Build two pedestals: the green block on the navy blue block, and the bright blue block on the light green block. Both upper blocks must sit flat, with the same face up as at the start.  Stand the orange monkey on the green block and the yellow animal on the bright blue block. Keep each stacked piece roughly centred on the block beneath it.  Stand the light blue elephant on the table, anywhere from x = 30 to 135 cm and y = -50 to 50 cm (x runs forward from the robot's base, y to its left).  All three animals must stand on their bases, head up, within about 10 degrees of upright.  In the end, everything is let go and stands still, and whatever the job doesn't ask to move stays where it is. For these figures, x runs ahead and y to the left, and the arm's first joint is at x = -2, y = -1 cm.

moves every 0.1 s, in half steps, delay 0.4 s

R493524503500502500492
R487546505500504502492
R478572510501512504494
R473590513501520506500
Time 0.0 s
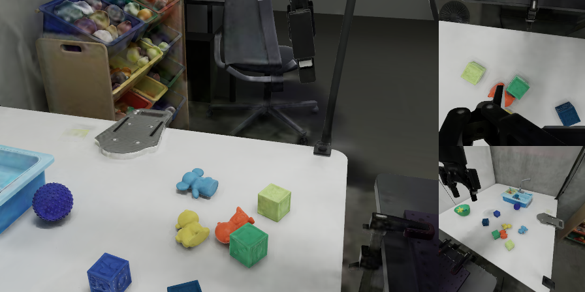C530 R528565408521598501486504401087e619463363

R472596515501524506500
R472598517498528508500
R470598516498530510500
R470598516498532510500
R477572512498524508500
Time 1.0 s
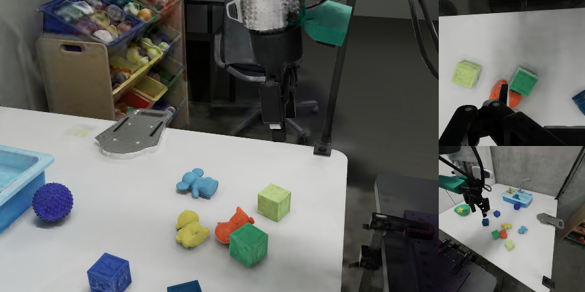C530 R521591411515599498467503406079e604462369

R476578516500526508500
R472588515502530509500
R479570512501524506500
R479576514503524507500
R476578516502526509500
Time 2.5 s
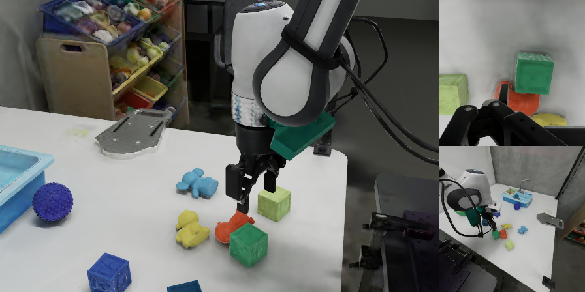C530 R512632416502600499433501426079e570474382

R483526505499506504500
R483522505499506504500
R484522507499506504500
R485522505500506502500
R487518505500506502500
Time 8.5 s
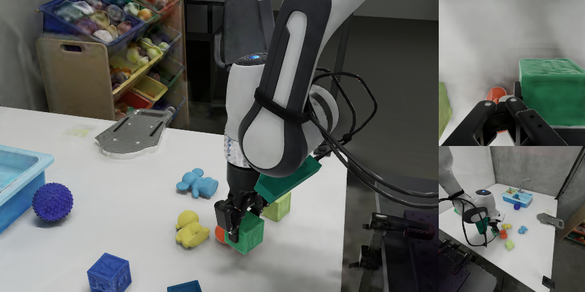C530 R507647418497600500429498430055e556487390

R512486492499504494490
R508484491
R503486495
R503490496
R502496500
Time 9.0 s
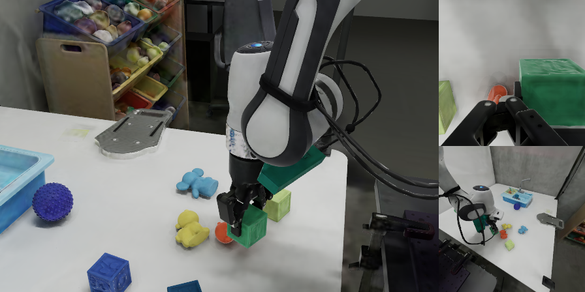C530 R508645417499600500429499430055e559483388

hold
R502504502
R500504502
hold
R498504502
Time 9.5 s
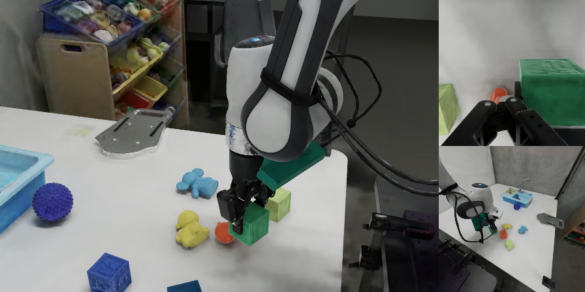C530 R509643416500600500428500431055e560482386

R500504502
R500504502
R500504502
R500504502
R500504502
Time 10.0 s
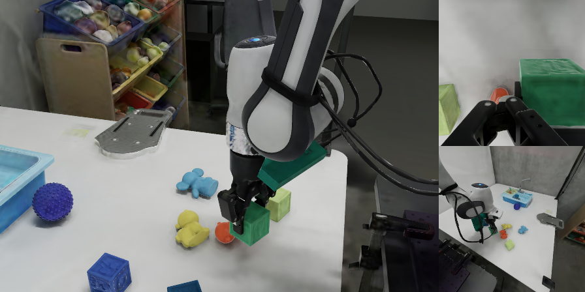C530 R509643416500600500428500431055e560482386

R500504502
R500504502
R500504502
R500504502
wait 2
R496500501
R496500501
R494500501
R482494486502492502490
R470488469500486502490
R460484455500472502490
R455480444500462500490
R454476437500452500490
R456472436498446498490
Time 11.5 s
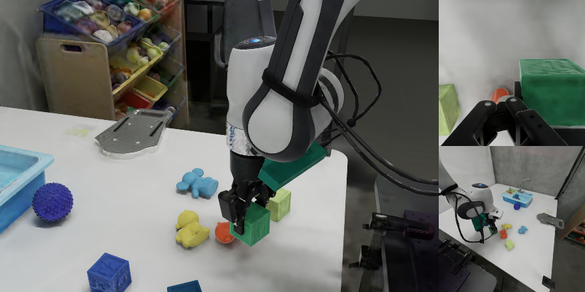C530 R509643416500600500429500429055e560482386

R460470439498442498490
R461468441499440496490
R461466441499440496490
R462466439499440496490
R462466439498440498490
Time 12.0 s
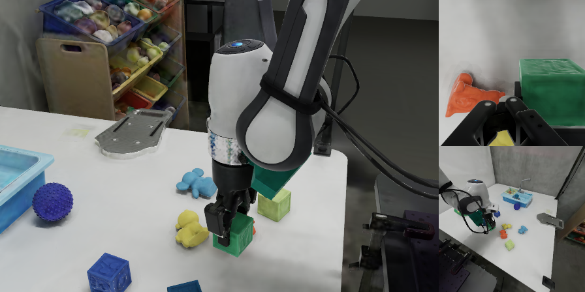C530 R499641406499600501450500413055e559482383

R462468439498440498490
R462472439501440496490
R462474439501440496490
R462478439501442496490
R464484439501442496490
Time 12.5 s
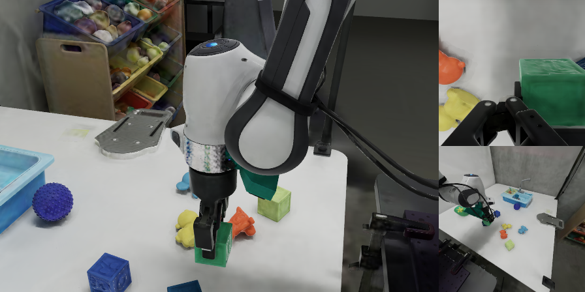C530 R491638396499600500483500402055e558481380

R466502446501450496490
R469516453499458496490
R475524462499468496490
R484532476499478496490
R491534486499486496490
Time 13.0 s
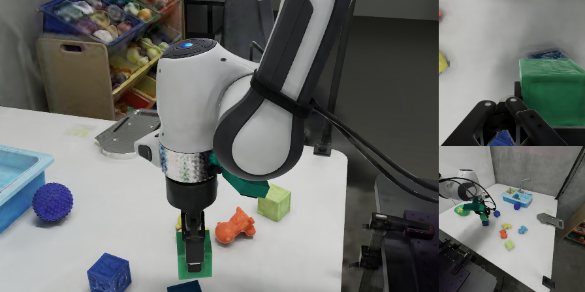C530 R484635385499600501515501401055e557482378

R494532491499490496490
R493528492500492498490
R493526492500492500490
R493522494500492500490
R491522494502494502490
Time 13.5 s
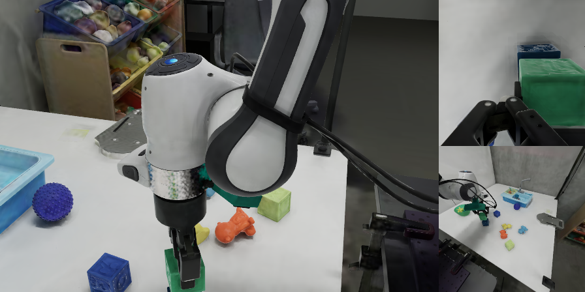C530 R481640382501600501525500403055e554485378

R491522496502494502490
R491516496502494502490
R491510496
R491504496
R490502498
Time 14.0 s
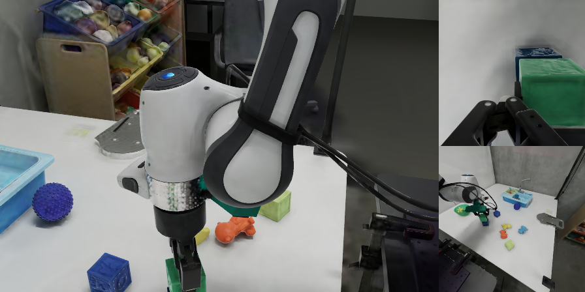C530 R482643381502600500526500404055e551487378

R493500496
R495502497
R496502497
hold
hold
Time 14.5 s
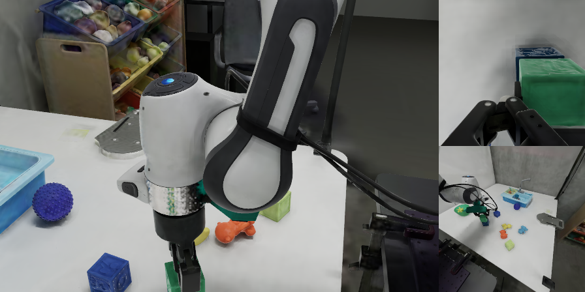C530 R481645381501600501527500404055e550489378

hold
hold
hold
hold
hold
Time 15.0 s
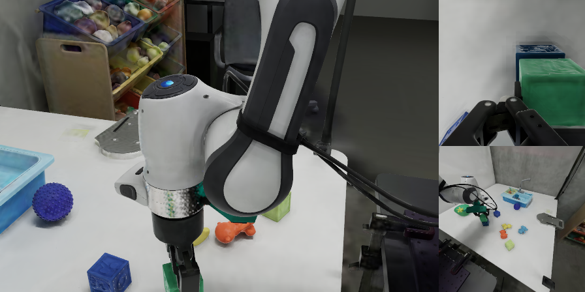C530 R480645381501600501529501404055e550489377

R500500498498502500525
R500500498498502500525
R500500498498500500525
R500500498500500500518
R500500498500500500509
hold
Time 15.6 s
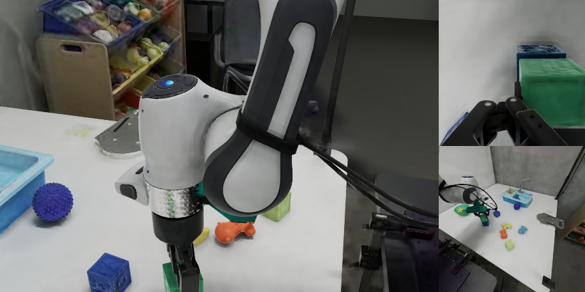C530 R480645381501600501529501404061e550489377

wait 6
R500476498
R500452498
R503408505501500496500
R508370512502500492500
R523350537508494479500
R534344562515490466500
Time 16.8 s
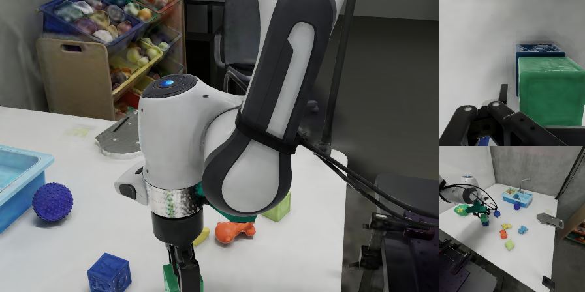C530 R480645381500600501529501404080e551488377

R542392582518490463500
R541442596520490463500
R541488607519490465500
R539524608519490465500
R531544605519490465500
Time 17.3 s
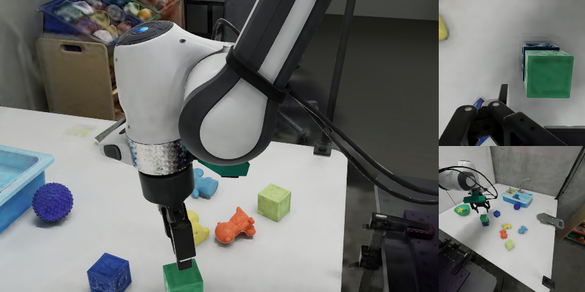C530 R480626384509599504531501405080e558480375

R524552601521490466500
R520558598521490466500
R517556597523490466500
R515554595523490466500
R516552591525490468500
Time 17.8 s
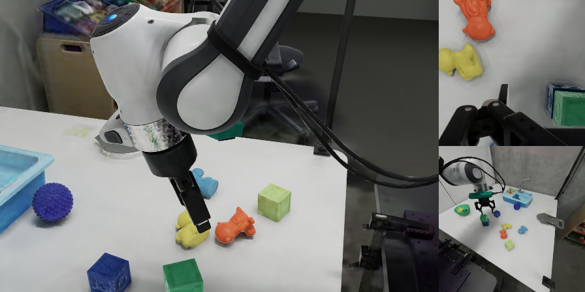C530 R488625401529594516537504407080e556483377

R513546584523490470500
R513538576522492474500
R510528568519492477500
R507516557518494483500
R506508548515494487500
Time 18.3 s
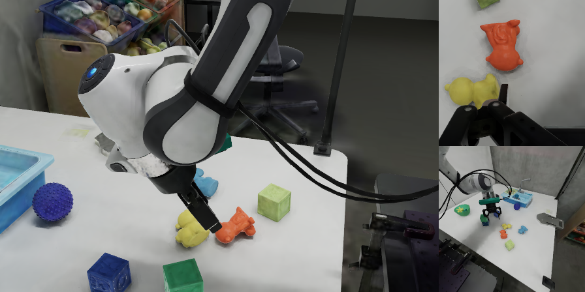C530 R492636414543587525542506409080e547493379

R506502542513496488500
R508500539512496490500
R509498537510496492500
R509500537510496492500
R509500535510496492500
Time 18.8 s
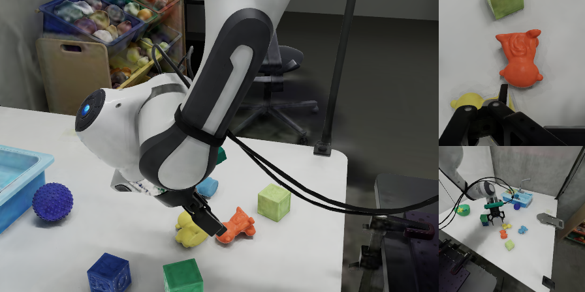C530 R494643422550580532545508411080e540502380

R509500535510496492500
R506496532509496494500
R504492529509496494500
R501488527509496496500
R501488525509498496500
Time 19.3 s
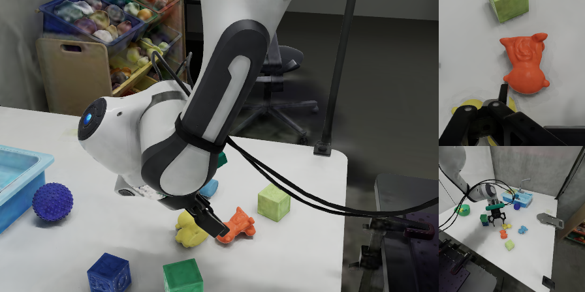C530 R495646424552579533545508411080e539504380

R501486523507498495500
R501488523507498495500
R502488519507498495500
R501492513505498497500
R501496504
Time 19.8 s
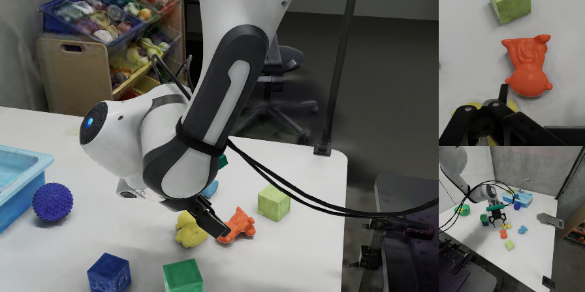C530 R496646425552578534546508411080e539505381

hold
hold
hold
hold
hold
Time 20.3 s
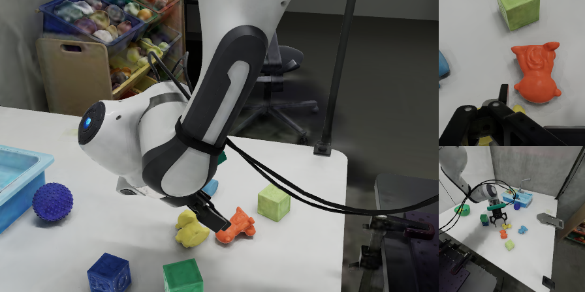C530 R496645428553576537547510412080e539505380

R512516511
R525532519500498500500
R535548528
R536556526
R529550518
R524544513497500505500
R518536510496500507500
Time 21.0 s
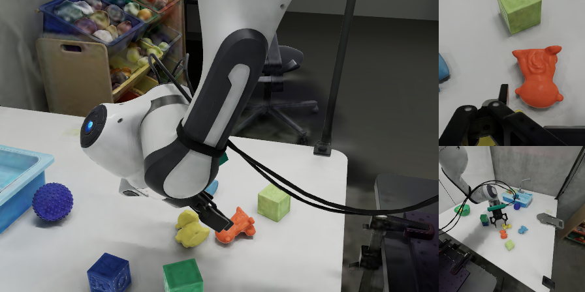C530 R498647430554575538548510413080e538507381

R517532508498500508500
R513524505498500508500
R512522502498502508500
R510522502496502507500
R512522502496502507500
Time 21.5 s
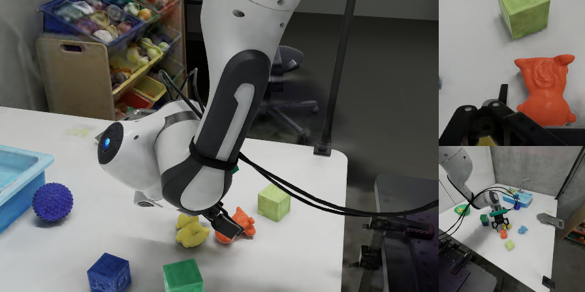C530 R502653434555574539549509413080e536510382

R512522502496502507500
R512522502496502507500
R512522502496502507500
R508518500496502507500
R507516497496502507500
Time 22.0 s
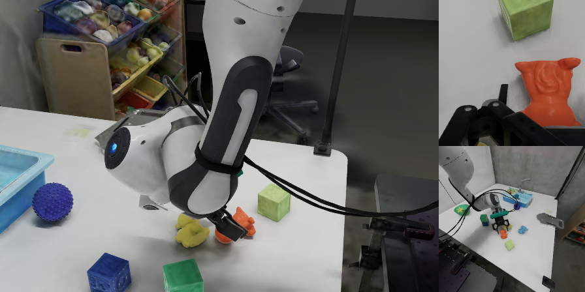C530 R504656435555574540549510414080e536512383

R503512496498502508500
R503510496498502508500
R501510496498502508500
R503508496497502505500
R505504497
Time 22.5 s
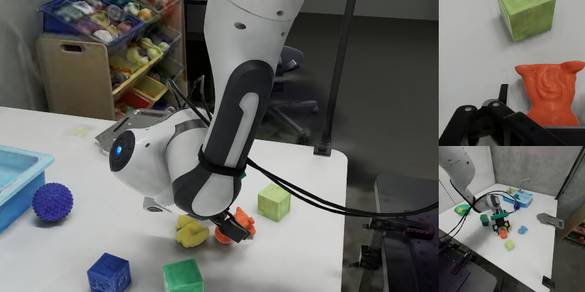C530 R506658436555574539549509414080e536513383

R503500496
R501496494
R499494494
R497494493
R499492496
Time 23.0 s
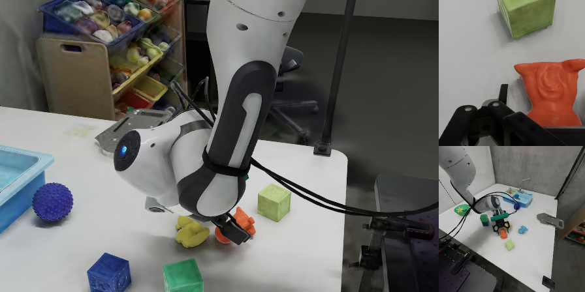C530 R506660436553576538549510413080e536513384

R500492498
R502494500
R504496501
hold
hold
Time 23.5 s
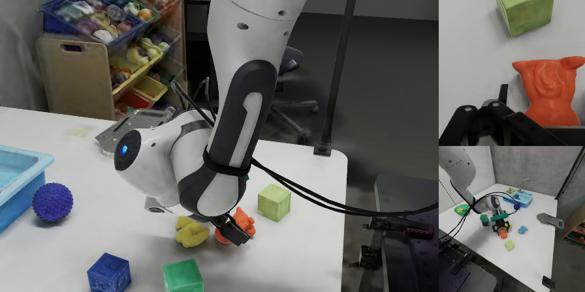C530 R506660435552576538548510413080e536512384

hold
hold
hold
R500500500500500500460
R500500500500500500460
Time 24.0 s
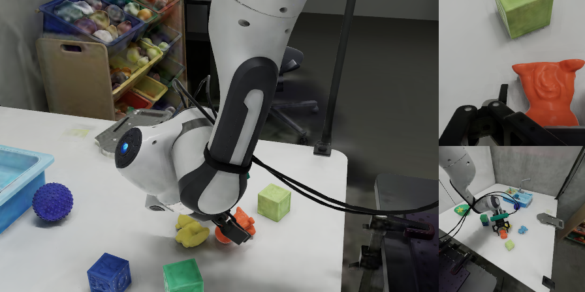C530 R506659435553576538548510413080e537512384

R500500500500500500460
R500498500500500500460
R500498500500500500460
R500498500500500500460
R500500500500500500461
R500500500500500500461
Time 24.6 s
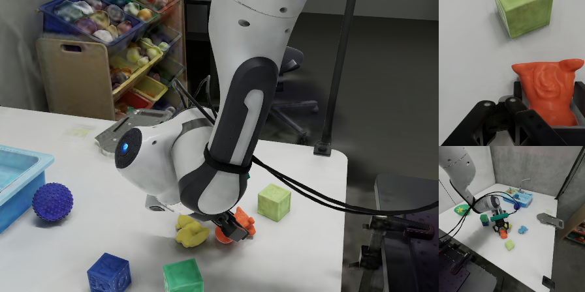C530 R506659435553576538548510413051e537512384

R500500500500500500461
hold
R500482500
R500464500
R500438500
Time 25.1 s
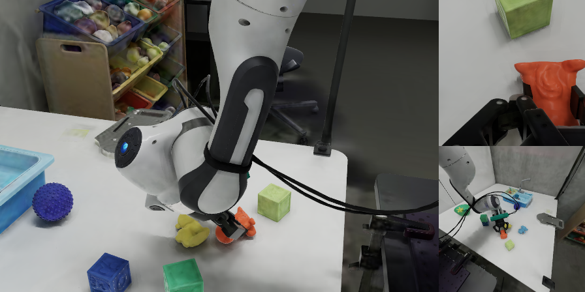C530 R506659435552576538548510413039e537511384

R502416498
R505410497
R505412495
R507440495
R507464495
R507486495496496497490
R507496495497496495490
